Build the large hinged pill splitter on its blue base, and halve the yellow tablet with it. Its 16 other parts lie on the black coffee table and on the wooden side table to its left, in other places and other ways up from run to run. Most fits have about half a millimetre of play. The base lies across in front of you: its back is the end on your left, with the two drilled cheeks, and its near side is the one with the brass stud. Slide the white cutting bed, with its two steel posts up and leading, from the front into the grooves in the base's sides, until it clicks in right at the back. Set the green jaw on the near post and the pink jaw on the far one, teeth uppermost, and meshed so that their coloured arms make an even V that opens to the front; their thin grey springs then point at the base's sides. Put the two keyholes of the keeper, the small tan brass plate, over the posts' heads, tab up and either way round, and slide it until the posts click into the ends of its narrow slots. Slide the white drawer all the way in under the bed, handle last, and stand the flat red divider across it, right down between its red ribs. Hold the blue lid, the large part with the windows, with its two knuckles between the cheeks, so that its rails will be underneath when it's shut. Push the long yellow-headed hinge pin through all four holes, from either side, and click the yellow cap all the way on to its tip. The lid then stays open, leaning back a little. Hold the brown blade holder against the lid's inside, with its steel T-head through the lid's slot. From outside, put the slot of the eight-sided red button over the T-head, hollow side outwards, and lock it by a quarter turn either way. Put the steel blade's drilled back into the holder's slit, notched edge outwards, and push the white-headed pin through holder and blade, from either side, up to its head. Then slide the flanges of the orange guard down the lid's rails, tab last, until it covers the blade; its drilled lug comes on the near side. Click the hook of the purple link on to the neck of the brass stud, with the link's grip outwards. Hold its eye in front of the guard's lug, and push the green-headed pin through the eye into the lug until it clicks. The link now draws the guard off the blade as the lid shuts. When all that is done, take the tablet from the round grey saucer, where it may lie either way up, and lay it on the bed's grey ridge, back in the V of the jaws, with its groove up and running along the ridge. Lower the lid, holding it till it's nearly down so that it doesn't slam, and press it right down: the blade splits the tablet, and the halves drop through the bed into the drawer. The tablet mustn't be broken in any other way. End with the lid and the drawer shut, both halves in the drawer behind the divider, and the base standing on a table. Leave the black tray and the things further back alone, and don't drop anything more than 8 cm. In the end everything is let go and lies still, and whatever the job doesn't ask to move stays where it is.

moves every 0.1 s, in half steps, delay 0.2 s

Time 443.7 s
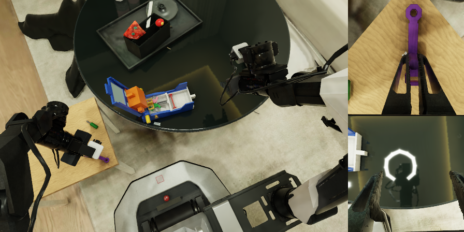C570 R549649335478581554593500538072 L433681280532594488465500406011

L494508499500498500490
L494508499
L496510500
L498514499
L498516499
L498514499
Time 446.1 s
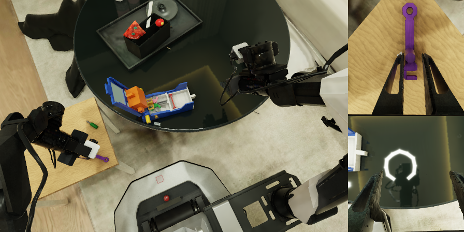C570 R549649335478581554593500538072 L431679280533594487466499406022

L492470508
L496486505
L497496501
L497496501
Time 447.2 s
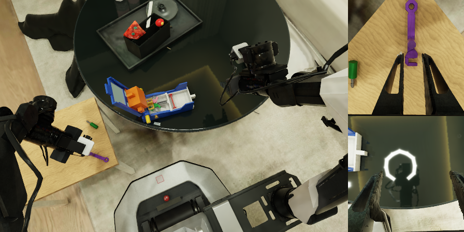C570 R549649335478581554593500538072 L429673281533594489466501406022

R481514478493498506460 L490486502501482503500
R460528458486496511460 L479474504501468507500
R425540438483480503470 L462456507506448511500
R399544431485466494490 L453446508509434515500
R386542421489452486500 L449444501510430513500
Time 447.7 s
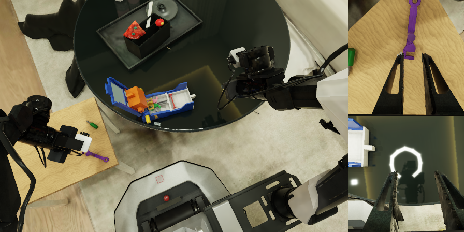C570 R544652330474583550592505539035 L426670282531595494482500402022

R385536418495442482500 L450448500509430510500
R383520419501436483500 L450458493509430509500
R379510418504432486500 L451464492511430505500
R375500421506432496500 L454468486513430501500
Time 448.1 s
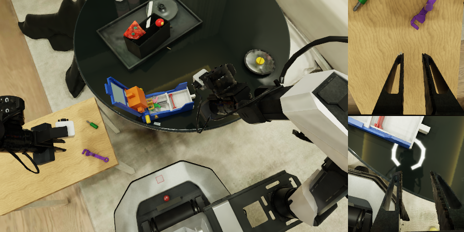C570 R523658315468588536574500567030 L416660283520597513533506406022

R376494425506436501500 L453470483514430502500
R375492431506442507500 L454476480515430500500
R369490435503446512500 L457478479517430497500
R368498443501452518500 L459484475518432493500
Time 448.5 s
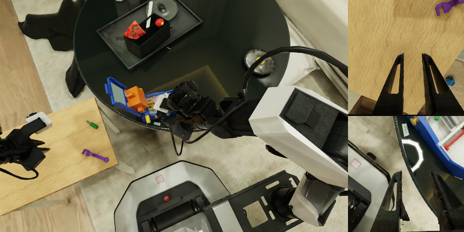C570 R500657301457587523537494593030 L406654281507595529576514437022

R365506449500458520500 L460488471520432494500
R367522454499464522500 L463492466521432492500
R366532456497468523500 L466494463523434488500
R373552461495474522500 L465496460525434487500
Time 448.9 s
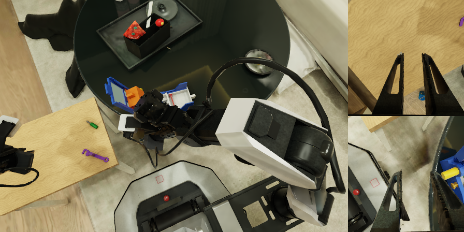C570 R474656291441580508506495600030 L398650277492590542598515485022

R378566465493476521500 L466498459525434487500
R389586468492480518500 L478502462520450489500
R398598474493486516500 L485504469517464492500
R429582482494492508500 L494504484509482495500
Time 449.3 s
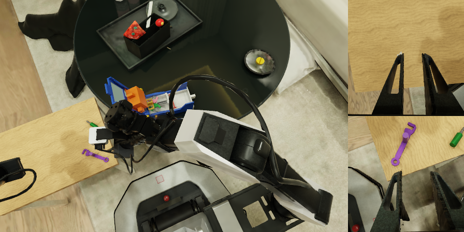C570 R449663284428569494489497599030 L390649270478583551594504534022

R459562488 L499502493
R481530494
R491504496
R498500495
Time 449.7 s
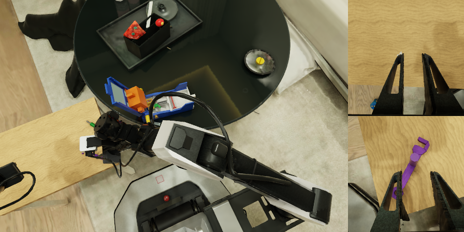C570 R437677282425565488484499599030 L389650267474581552589500545022

R498500495
R498500495
R498500495
hold
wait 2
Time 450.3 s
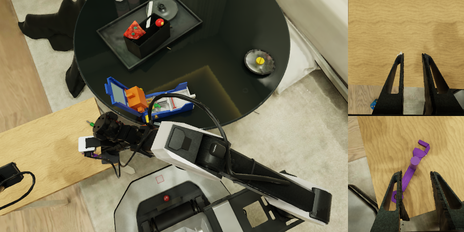C570 R436677281425565488484499599030 L389650267474581552589500545022

hold
R489508500
R479514497
R477518497
R491522496
R492518499
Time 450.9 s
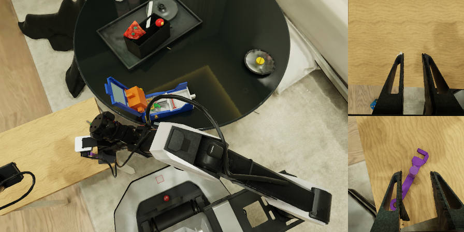C570 R433676281423563488484499599030 L389650267474581552589500545022

R489512500
R487512501
R489514500
R491516500499500497500
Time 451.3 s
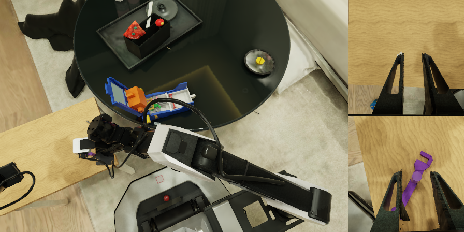C570 R431679280424563487483500599030 L389650267474581552589500545022

R491514500
R495508502
R498506499
hold
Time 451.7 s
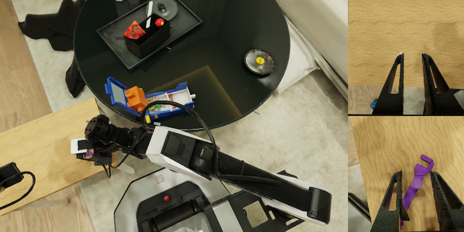C570 R429681280424564487483500599030 L389650267474581552589500545022

hold
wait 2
R501502503500500500470
R501502503500500500470
R501502503502500501485
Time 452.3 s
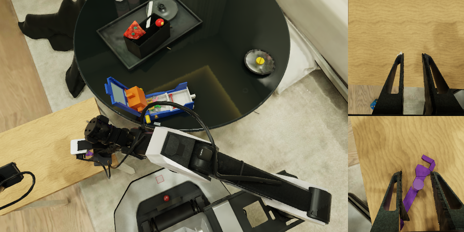C570 R429681280424564487483500599022 L389650267474581552589500545022

R500502500500500500489
R502502501501500498489
R502500501500500500489
hold
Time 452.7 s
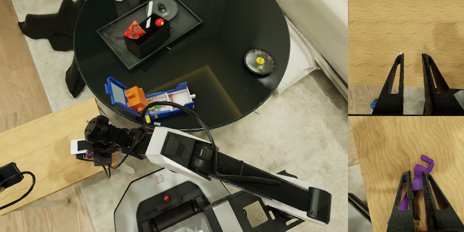C570 R429681280424564487483500599011 L389650267474581552589500545022

hold
hold
hold
R497480501
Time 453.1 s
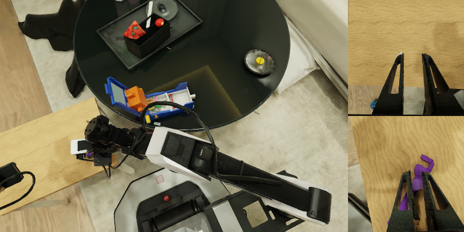C570 R429681280424564487483500599011 L389650267474581552589500545022

R495462502501500503490
R517436510512496503490
R538414517523492503490
R570394525538488504490
R593388532549484504490
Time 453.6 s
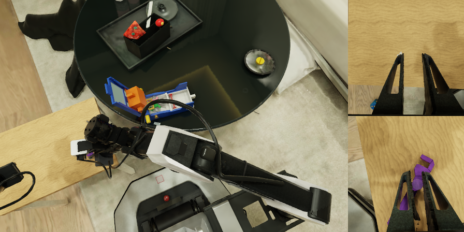C570 R432677280426566487480496598011 L389650267474581552589500545022

R614402529554480502490
R624416527558478502490
R632440523562478494490
R634456522565476492490
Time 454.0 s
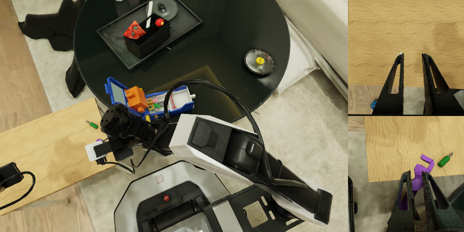C570 R451661285427568500466462586011 L389650267474581552589500545022

R623474524566474490490
R614488529567474486490
R596506536567474482490
R581518540566476479490
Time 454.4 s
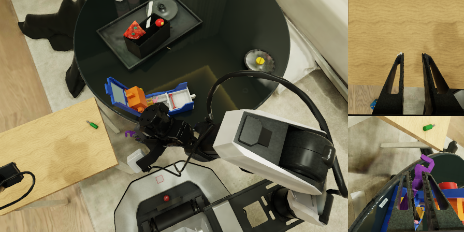C570 R475655290430568519447431549011 L389650267474581552589500545022

R557536549563476476490
R542550554561476470490
R520558559552482473490
R505558557542486475490
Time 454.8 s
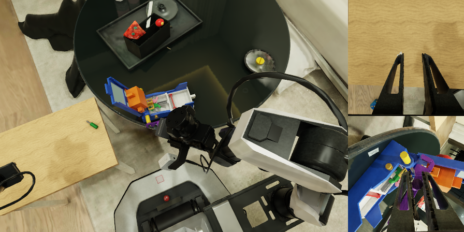C570 R489658299434565539430429500011 L389650267474581552589500545022

R498546545524492486490
R496534533508498497490
R498516519
R496504509
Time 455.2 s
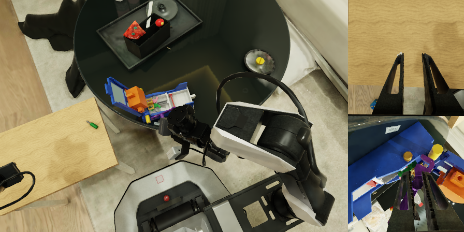C570 R491668308440563549421443477011 L389650267474581552589500545022

R496496505
R496494505
R496494505
R497494503
R497496503
hold
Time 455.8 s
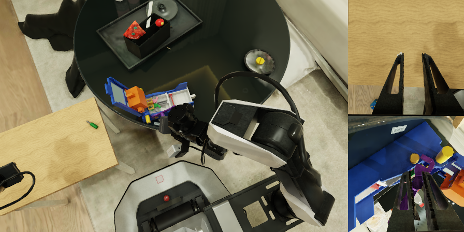C570 R491670310440563549421443477011 L389650267474581552589500545022

hold
hold
hold
R503506499
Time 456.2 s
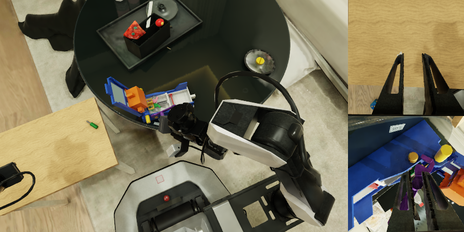C570 R491669310440563549421443477011 L389650267474581552589500545022

R506510496498502499490
R509512495
R510514498
R507512499
R504508502500500500490
